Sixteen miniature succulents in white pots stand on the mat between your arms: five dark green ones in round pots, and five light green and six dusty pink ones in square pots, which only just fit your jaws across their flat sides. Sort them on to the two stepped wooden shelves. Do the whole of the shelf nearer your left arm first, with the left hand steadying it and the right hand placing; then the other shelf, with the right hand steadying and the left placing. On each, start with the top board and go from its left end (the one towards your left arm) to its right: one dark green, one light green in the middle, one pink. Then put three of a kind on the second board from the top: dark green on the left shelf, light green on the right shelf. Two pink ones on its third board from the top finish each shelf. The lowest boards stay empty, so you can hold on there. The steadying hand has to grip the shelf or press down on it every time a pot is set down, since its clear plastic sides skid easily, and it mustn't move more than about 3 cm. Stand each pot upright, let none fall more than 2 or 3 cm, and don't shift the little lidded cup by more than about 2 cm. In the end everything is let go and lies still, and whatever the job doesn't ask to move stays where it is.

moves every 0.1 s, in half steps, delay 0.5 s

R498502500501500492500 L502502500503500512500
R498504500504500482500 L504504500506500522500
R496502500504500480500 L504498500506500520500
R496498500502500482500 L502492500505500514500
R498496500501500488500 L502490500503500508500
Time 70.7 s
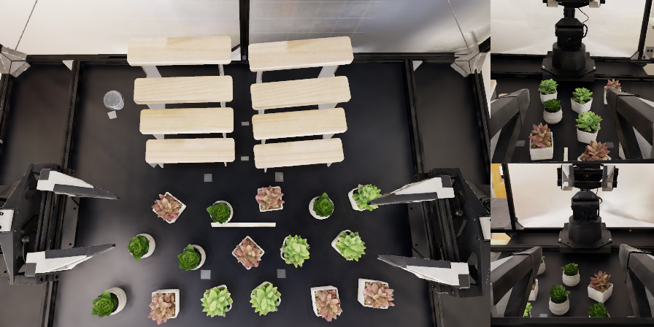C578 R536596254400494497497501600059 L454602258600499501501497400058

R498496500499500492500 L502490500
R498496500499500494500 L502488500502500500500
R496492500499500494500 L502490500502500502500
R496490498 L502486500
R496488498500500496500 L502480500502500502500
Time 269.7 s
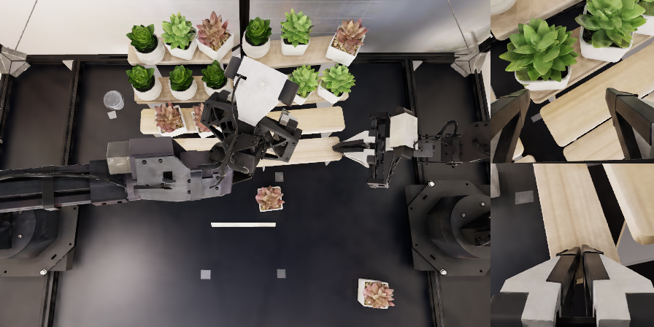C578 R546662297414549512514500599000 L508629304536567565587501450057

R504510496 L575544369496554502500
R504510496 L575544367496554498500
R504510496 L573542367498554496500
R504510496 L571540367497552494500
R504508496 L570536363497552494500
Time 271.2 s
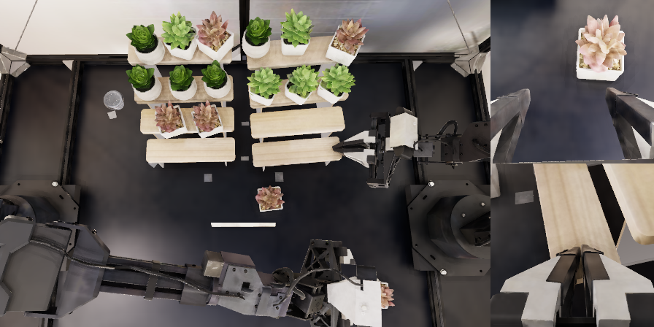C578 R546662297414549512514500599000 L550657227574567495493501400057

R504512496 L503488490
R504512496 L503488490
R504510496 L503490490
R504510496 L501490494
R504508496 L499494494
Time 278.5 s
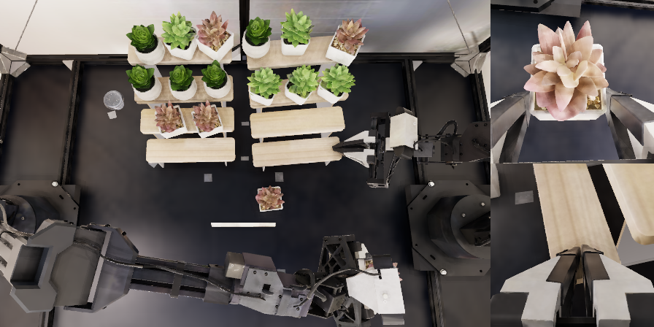C578 R546662297414549512514500599000 L555653240574566512518498402050

R504510496 L445484645504422502490
R504512496 L455508649504420502490
R504512496 L463538650502418504490
R504512496 L471556631503426506490
R504510496 L478550616503434506490
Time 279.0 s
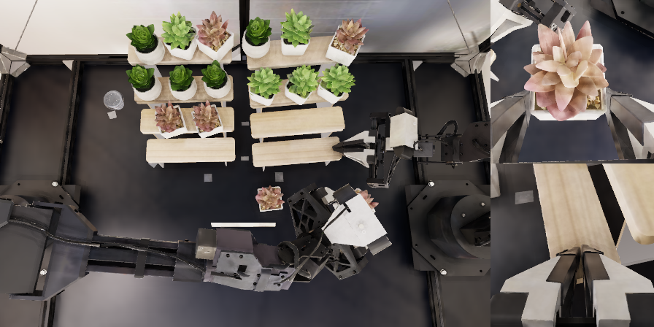C578 R546662297414550512514500599000 L541642268560566545561498421050

R504510496 L487532577502456504490
R504508496 L492524549502470504490
R504508496 L498518520502486502490
R504508496 L499516506502494502490
R504510496 L500516502
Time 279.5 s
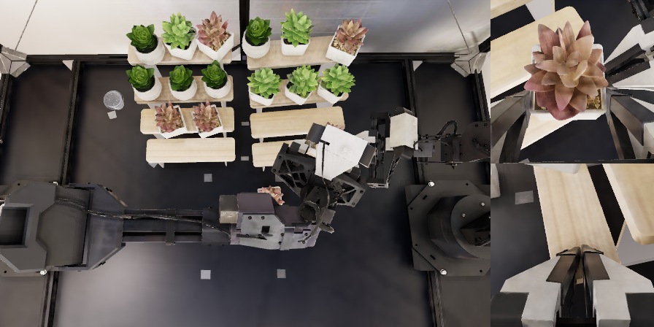C578 R546662297414549512514500599000 L533644297526565571594499467050

R504510496 L500516502
R504510496 L500516504
R504510496 L500516502
R504510496 L500510502
R504512496 L500506502
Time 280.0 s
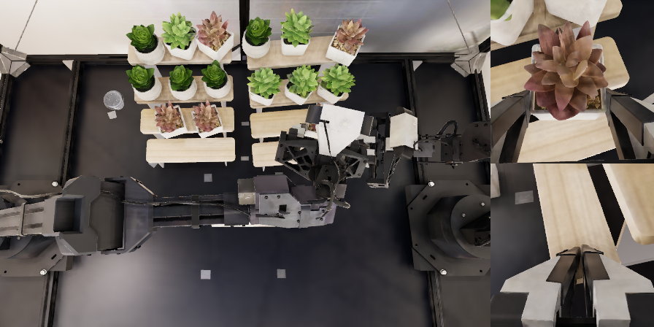C578 R546662297414549512514500599000 L532645303517565574598499479050

R504512496
R504512496
R504510496
R504510496
R504510496 L499508508
R504508496 L496518518500498500490
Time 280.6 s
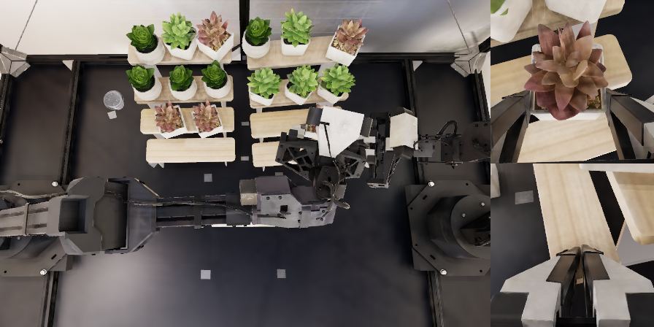C578 R546662297414549512514500599000 L532647303516565574598500479050

R504508496 L495522516
R504508496 L493522515
R504510496 L493520511
R504510496 L495516507
R504510496 L495512507
R504510496 L495512507
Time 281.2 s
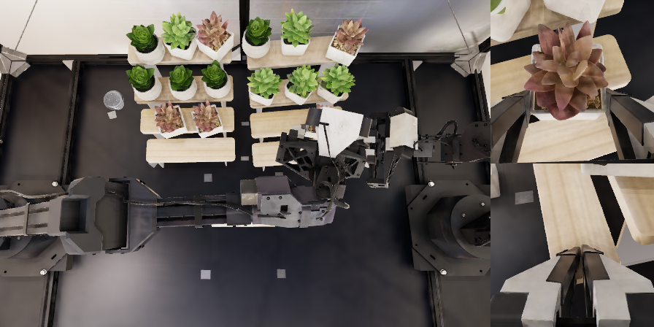C578 R546662297414549512514500599000 L533648304517565574598499479050

R504510496 L495510507
R504512496 L495510507
R504512496 L497506506
R504512496 L496506504
R504510496 L496504502
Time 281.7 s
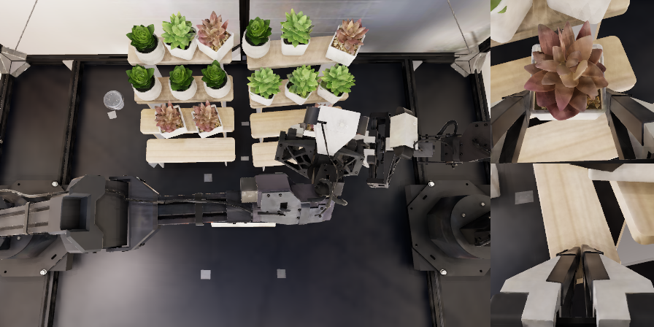C578 R546662297414549512514500599000 L532649304516565575598499480050

R504510496 L496504502
R504510496 L496504502
R504508496 L496504502
R504508496 L496502502498498502514
R504510496 L496504502498498502509
R504510496 L498504502498498500507
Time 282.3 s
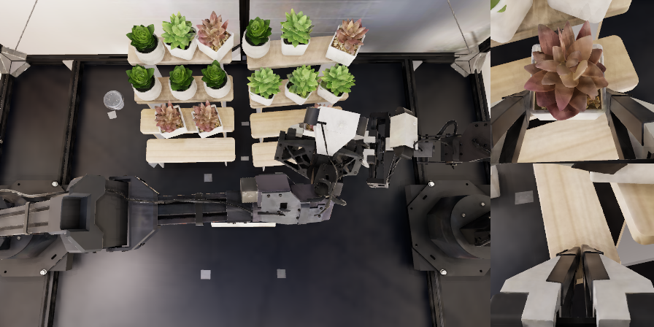C578 R546662297414549512514500599000 L532650305516564575598500479050

R504510496
R504510496 L504498496
R504510496 L505496493
R504512496 L509482489
R504512496 L512466481502504500500
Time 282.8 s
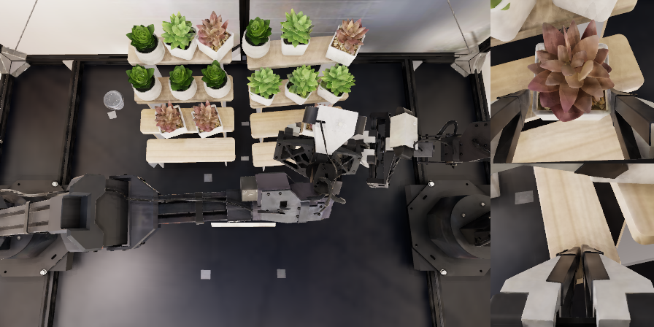C578 R546662297414549512514500599000 L531651306514565575598500481057

R504510496 L508456475
R504510496 L503456466
R504510496 L496450460
R504510496 L492442457500500498500
R504510496 L477458440502488496500
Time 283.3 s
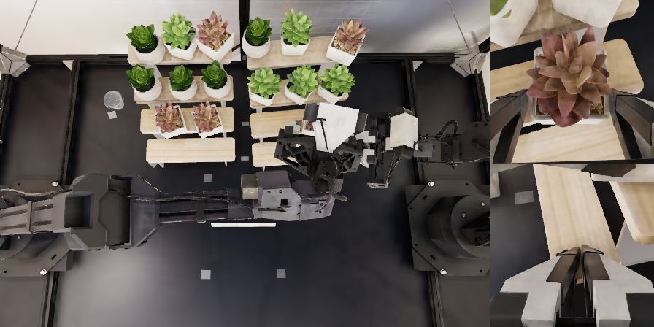C578 R546662297414549512514500599000 L532648306514565575598500481057

R504510496 L459476425501474494500
R504510496 L449508394508470495500
R504510496 L443530377512470499500
R504508496 L440540367516476501500
R504508496 L438546369518480502500
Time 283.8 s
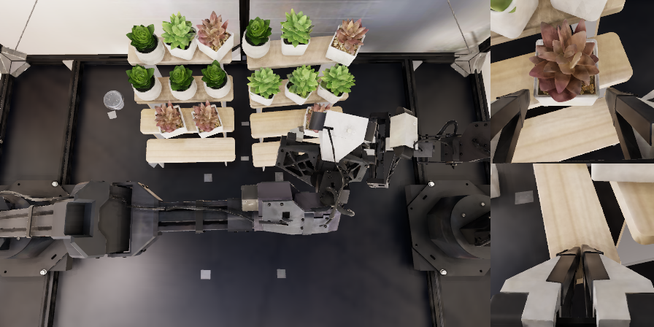C578 R546662297414549512514500599000 L530643299512565575599502483057

R504510496 L442550387516486505500
R504510496 L445552404517490507500
R504510496 L456546434513492507500
R504510496 L466538451510494505500
R504512496 L480524478506496503500
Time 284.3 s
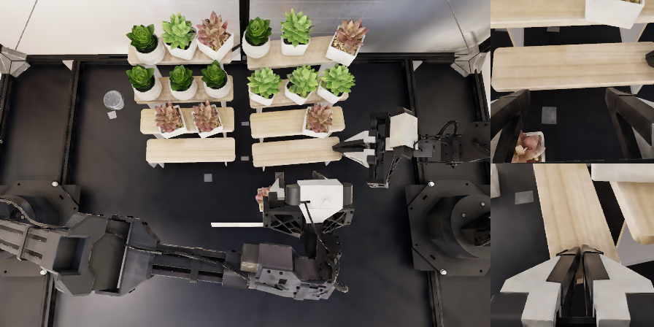C578 R546662297414549512514500599000 L519650274496558581600499506057

R504512496 L487512491
R504512496 L492508499
R504512496 L492506499
R504510496 L492506499
R504510496 L494504499
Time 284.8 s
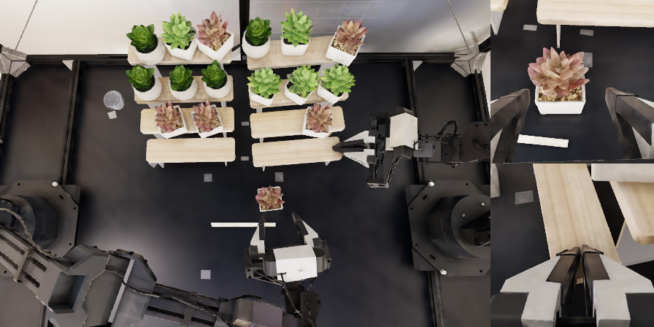C578 R546662297414549512514500599000 L511658259491552585599499511057

R504510496 L496502498
R504508496 L498502498
R504508496 L498502496
R504508496
R504508496
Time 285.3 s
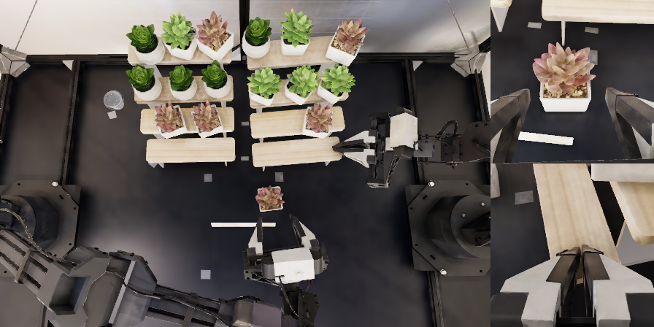C578 R546662297414549512514500599000 L510658260490551585599500512057

R504510496
R504510496
R504510496 L499520510
R504510496 L498540518498502502500
R504512496 L496548526
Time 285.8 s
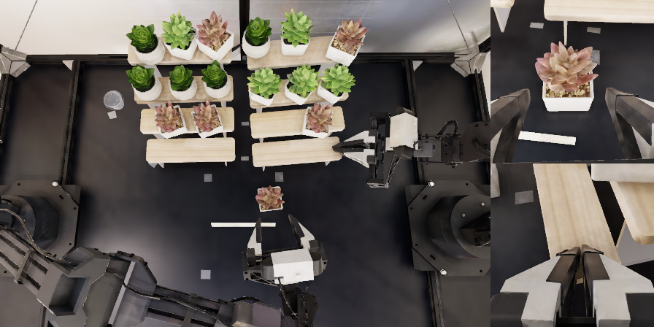C578 R546662297414550512514500599000 L510658259490550586599501512057

R504512496 L496548528
R504512496 L498530524
R504510496 L499514516
R504510496 L501504510
R504508496 L501502506
R504508496 L501502506
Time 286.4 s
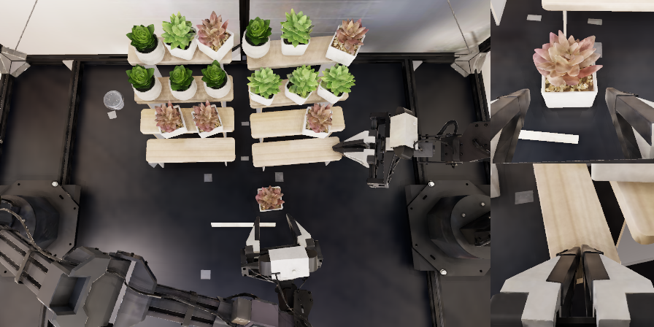C578 R546662297414549512514500599000 L509665261491550586600501510057

R504508496 L501500506
R504510496 L500498504
R504510496
R504510496
R504510496
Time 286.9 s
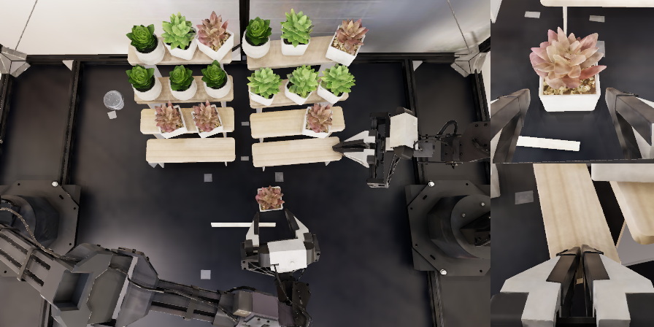C578 R546662297414549512514500599000 L509667263490551586599502510057

R504510496 L501516512502500498500
R504510496 L500532526
R504512496 L499542530
R504512496 L497538530
R504512496 L498524518
R504510496 L499512506
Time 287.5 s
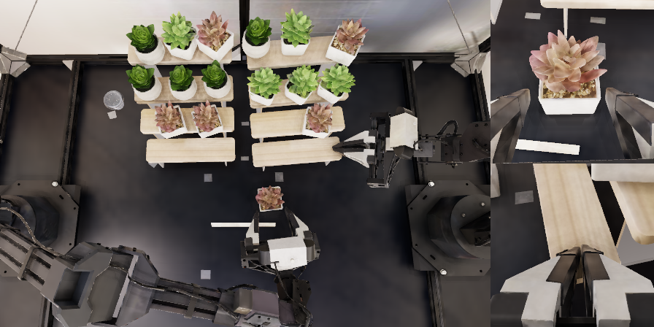C578 R546662297414549512514500599000 L509667264490551585599501511057

R504510496 L498504500
R504510496
R504510496
R504508496
R504508496
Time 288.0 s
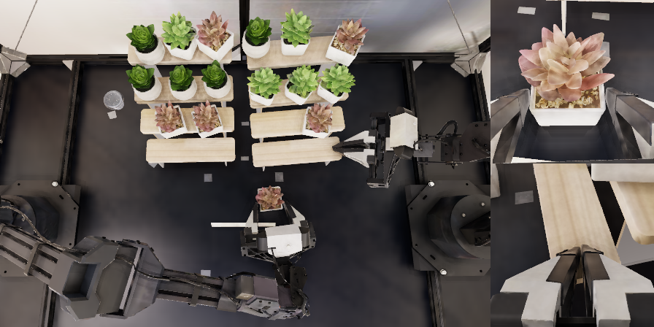C578 R546662297414549512514500599000 L509674269490551585599501511057

R504508496
R504510496 L500500498500500500472
R504510496 L500500498500500500472
R504510496 L500500500500500500480
R504510496 L500500500500500500480
R504512496 L500500498500500500480
R504512496 L500478500
R504512496 L500458500
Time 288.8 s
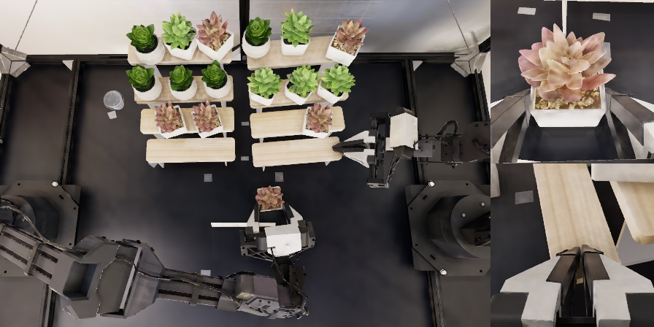C578 R546662297414549512514500599000 L509674269490550586599501511050

R504510496 L503426508
R504510496 L507396515500506498490
R504508496 L514372545500512496490
R504508496 L516364573500518496490
R504508496 L519380601499522494490
R504510496 L520396613499526494490
R504510496 L517430601501524494490
R504510496 L516454585502522496490
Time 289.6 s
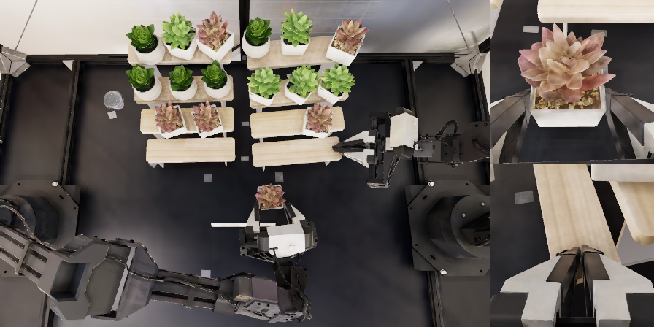C578 R546662297414549512514500599000 L509663270492550586600503507051

R504510496 L514474563502518496490
R504510496 L512480549500516496490
R504512496 L509478529500510496490
R504512496 L507476513502506496490
R504512496 L505474506
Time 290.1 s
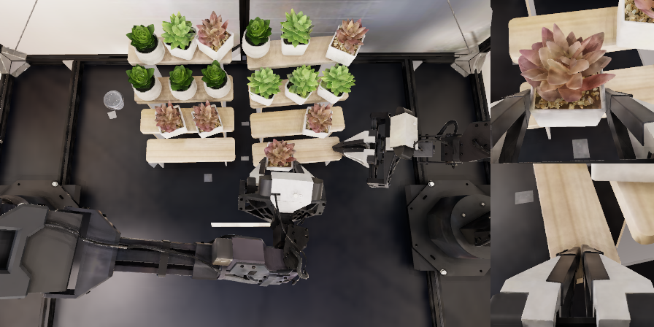C578 R546662297414549512514500599000 L513648291507551586600502491051

R504510496 L504474504
R504510496 L502476504
R504510496 L502476504
R504508496 L502480502
R504508496 L502488502
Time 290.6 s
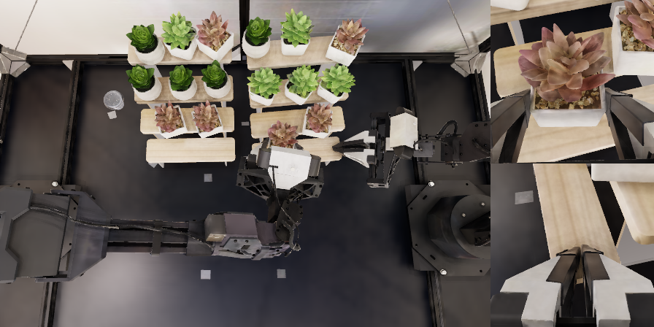C578 R546662297414549512514500599000 L514649297512551585599502485051

R504508496 L500494500
R504510496
R504510496
R504510496
R504510496
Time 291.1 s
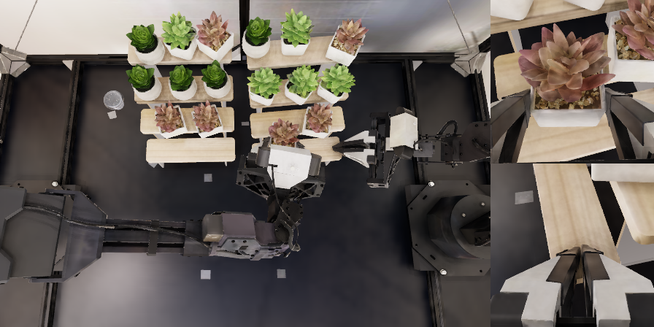C578 R546662297414549512514500599000 L514646297514550585599500484051

R504510496 L499502510
R504512496 L498504520
R504512496 L497506532
R504512496 L494508541
R504510496 L495510537
R504510496 L496514526
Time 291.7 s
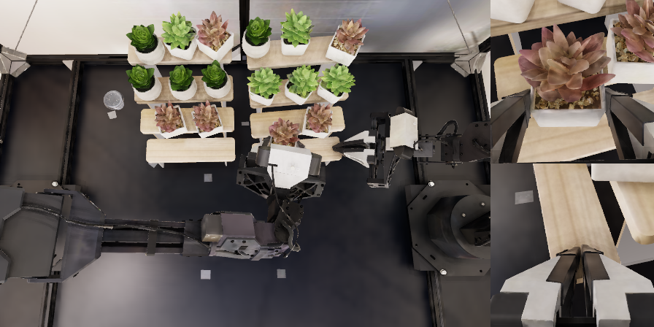C578 R546662297414549512514500599000 L515646297514550585599500484051

R504508496 L497516514
R504508496 L499518506
R504510496 L500516502
R504510496 L500512500
R504510496 L500512502
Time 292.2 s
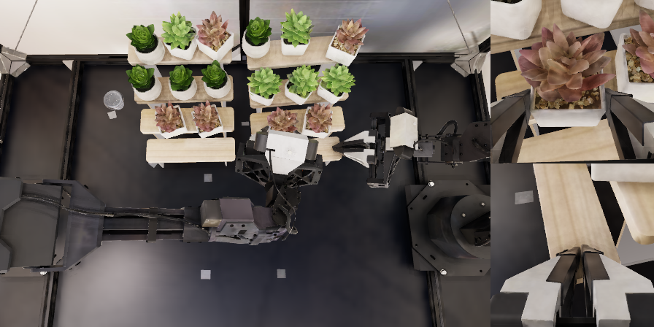C578 R546662297414549512514500599000 L514647304514550585599500484051

R504510496 L500512500
R504510496 L500512500
R504512496 L500512500
R504512496 L498512500
R504510496 L500508500
R504510496 L500506500
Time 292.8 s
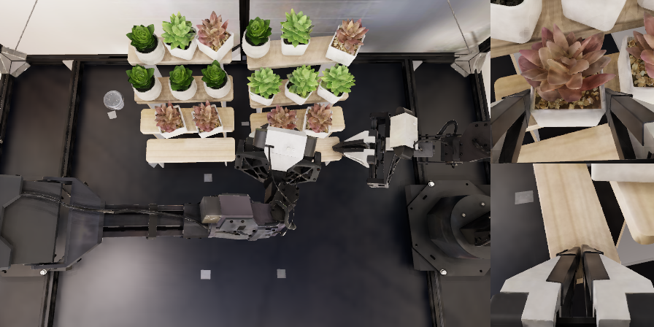C578 R546662297414549512514500599000 L514648304515550585599500483051

R504510496 L500504500
R504510496
R504510496
R504510496 L500500500498500502514
R504510496 L500500500498500502509
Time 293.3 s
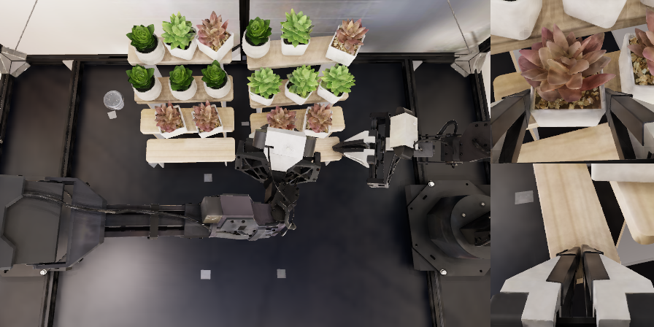C578 R546662297414549512514500599000 L514649304514550585599500484051

R504510496 L498502500500500500507
R504510496 L500500502
R504510496
R504510496
R504510496 L504488496
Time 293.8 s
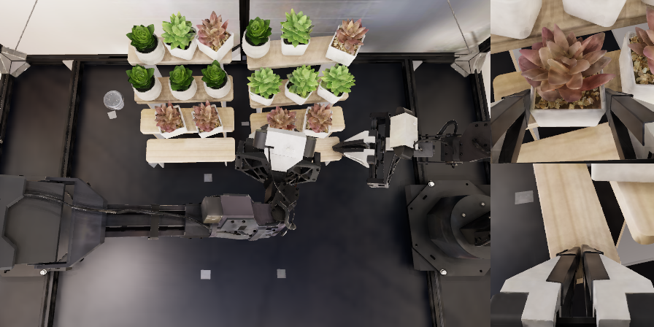C578 R546662297414549512514500599000 L514649304514551585599500484057

R504510496 L509476489
R504510496 L506466481
R504510496 L504460476
R511494491 L501450464
R519480484496500496500 L498436456
R530456477498498498500 L489424439
R536438479500496502500 L481418423499500494500
R548434480 L469426398
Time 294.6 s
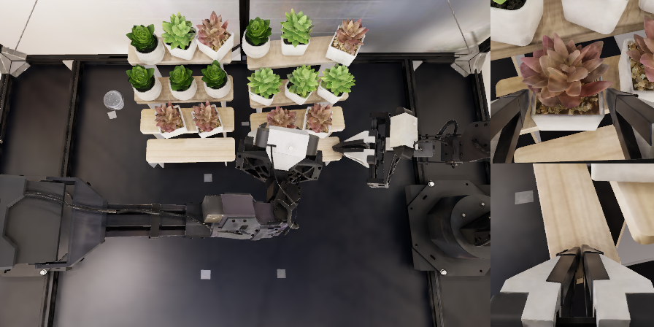C578 R546662297414549512514500599000 L514647304512550586599502485057

R558438479 L461436381
R551452483504500496540 L460444385
R539468487503500494540 L463450399
R519484490502498496540 L469462426498502498500
R510494497500500498528 L475468448
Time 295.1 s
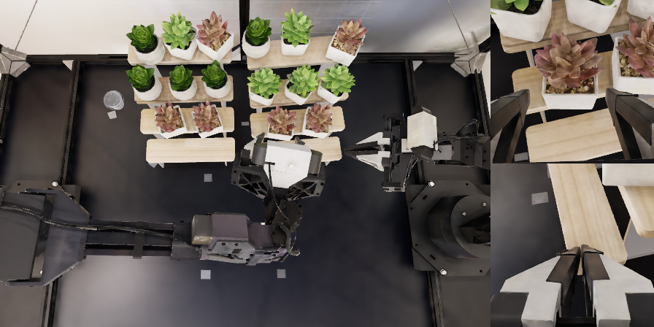C578 R552653293414550510513503599000 L511636292512550586599501486057

R502498502500502500515 L483478471
R500500504500502500506 L489484485
R500500504 L493490493
R500500504 L495488492
R500500504 L495490492
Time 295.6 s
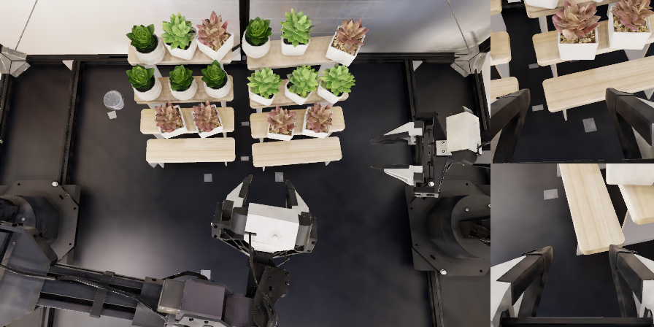C578 R560646290415551511513501599052 L505628273513550586599502484057

R500500504 L495488492
L495492494
L498496496
hold
hold
hold
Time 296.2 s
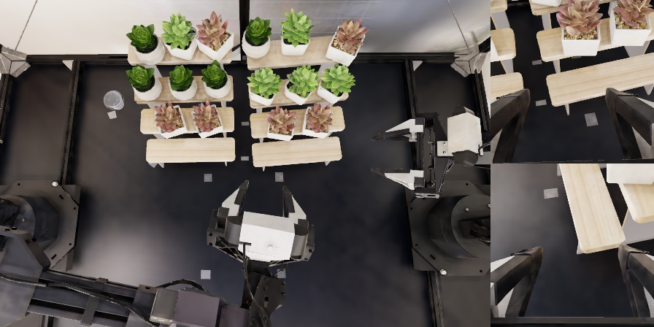C578 R560646290415551511514501599057 L504626272513550586599501484057

hold
hold
hold
hold
hold
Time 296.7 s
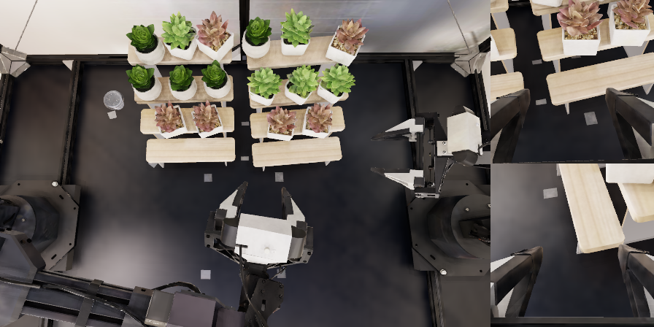C578 R560646290415551511514501599057 L503626271514550585599501484057

hold
hold
hold
hold
hold
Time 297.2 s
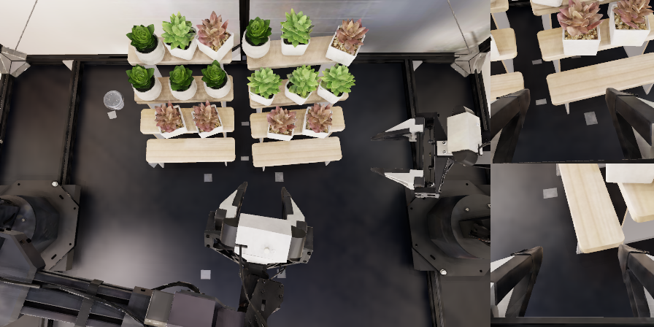C578 R560646290415551511514501599057 L503626271514550585599501484057

hold
hold
hold
hold
hold
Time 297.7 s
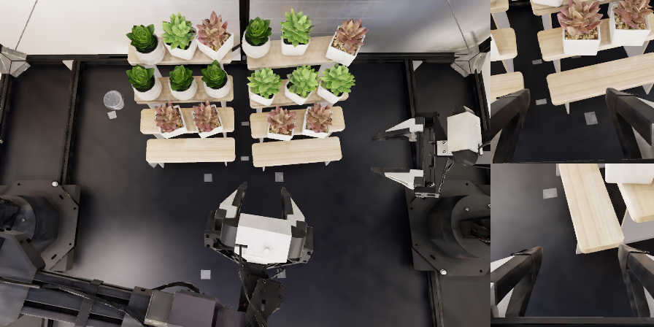C578 R560646290415551511514501599057 L503626271514550585599501484057

done
